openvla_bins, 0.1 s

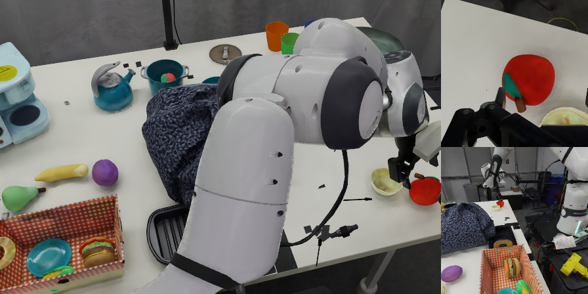R 484 71 1098, 41 74 54, -79 58 -19, 88. Camera 965, 0 -66 -75

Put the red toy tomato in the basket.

131 132 131 128 129 128 255
